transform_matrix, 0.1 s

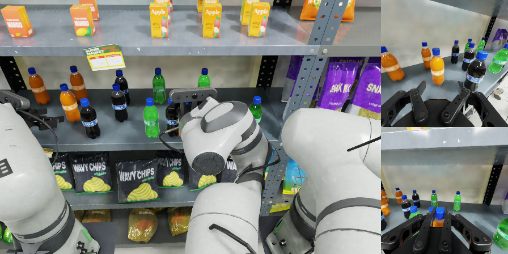R 393 -17 202, 98 9 -17, 9 -100 0, 27. L 468 455 90, 78 -50 -37, -54 -84 1, 88. Camera -328 13 690, 76 -5 -64, -5 -100 2
right matrix: 0.170 0.090 0.981 0.393 0.018 -0.996 0.089 -0.017 0.985 0.002 -0.171 0.202; gripper: 0.027
left matrix: 0.318 -0.539 0.780 0.468 -0.193 -0.842 -0.503 0.455 0.928 0.009 -0.372 0.090; gripper: 0.088

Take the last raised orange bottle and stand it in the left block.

right matrix: 0.169 0.167 0.971 0.378 0.030 -0.986 0.164 0.009 0.985 0.002 -0.171 0.201; gripper: 0.000
left matrix: 0.296 -0.605 0.739 0.444 -0.223 -0.796 -0.563 0.429 0.929 0.002 -0.371 0.097
